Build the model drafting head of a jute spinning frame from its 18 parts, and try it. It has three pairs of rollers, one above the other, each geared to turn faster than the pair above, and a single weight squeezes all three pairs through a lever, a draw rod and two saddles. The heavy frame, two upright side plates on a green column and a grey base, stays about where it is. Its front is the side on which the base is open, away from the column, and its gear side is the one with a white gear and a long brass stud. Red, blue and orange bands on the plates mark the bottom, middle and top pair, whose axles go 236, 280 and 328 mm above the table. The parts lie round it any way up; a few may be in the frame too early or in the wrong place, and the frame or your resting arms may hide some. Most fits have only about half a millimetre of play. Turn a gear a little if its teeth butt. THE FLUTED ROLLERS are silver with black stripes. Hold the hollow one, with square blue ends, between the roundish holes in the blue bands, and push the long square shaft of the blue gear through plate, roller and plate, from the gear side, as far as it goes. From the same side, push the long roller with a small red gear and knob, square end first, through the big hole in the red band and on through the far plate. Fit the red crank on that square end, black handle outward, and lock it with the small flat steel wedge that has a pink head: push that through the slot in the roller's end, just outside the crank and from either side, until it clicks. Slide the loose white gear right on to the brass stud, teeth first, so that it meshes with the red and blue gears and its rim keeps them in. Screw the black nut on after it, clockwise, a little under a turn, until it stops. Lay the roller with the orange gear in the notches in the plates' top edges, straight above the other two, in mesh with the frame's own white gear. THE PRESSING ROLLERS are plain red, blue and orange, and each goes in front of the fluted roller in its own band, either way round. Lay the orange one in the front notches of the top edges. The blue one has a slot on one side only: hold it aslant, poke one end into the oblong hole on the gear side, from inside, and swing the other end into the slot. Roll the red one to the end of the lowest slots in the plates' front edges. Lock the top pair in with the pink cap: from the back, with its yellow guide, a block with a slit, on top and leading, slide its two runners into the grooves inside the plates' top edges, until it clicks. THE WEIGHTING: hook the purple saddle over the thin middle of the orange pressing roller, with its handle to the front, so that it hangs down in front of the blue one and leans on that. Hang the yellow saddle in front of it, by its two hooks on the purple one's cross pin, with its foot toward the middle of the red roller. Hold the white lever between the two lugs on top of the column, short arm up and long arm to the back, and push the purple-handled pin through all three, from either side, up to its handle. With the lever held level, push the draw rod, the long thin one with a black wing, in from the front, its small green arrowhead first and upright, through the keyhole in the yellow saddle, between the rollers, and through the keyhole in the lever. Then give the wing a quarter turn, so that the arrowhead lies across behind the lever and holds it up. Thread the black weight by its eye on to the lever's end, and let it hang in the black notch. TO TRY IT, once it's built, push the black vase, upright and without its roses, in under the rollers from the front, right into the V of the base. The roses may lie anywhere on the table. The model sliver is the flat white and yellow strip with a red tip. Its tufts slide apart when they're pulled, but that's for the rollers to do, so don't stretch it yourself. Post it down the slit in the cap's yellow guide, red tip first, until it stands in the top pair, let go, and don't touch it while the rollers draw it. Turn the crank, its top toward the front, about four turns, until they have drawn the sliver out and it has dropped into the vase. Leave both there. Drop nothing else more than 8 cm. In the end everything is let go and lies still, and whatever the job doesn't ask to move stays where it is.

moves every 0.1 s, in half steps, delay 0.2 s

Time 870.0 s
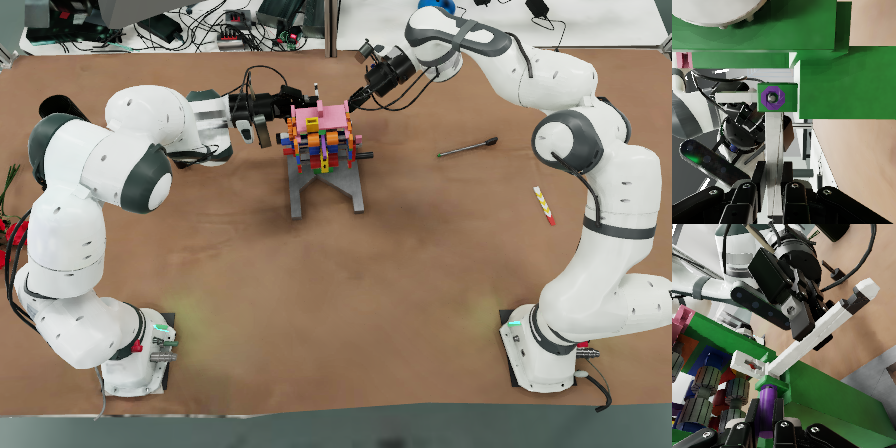C567 R499732424421535449495578562015e615670364 L489733437599502510498600499014e403652342

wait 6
R497502497
R492502496
R492502496
R492502496
R495502497
R495502497
R497502497
R497502497
R497502497
R497502497
R497502497
R497502497
R497502497
R497502497
R497502497
R497502497
R496502495
R496502495
R496502495
R496502495
R496502495
R496502495
R496502495
R496502495
R496502495
R496502495
R496502495
R496502495
R496502495
R496502495
R497500497
R500500500
hold
hold
R500500500500500500515
R499500498500500500515
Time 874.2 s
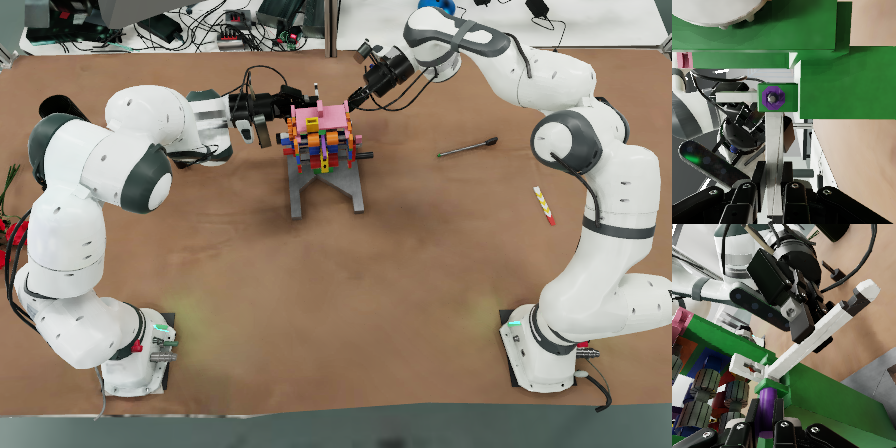C567 R498733424421535449495578562015e614670364 L489733437599502510498600499014e403652342

R500500500500500500515
R500500500500500500508
R511496507
R515494508
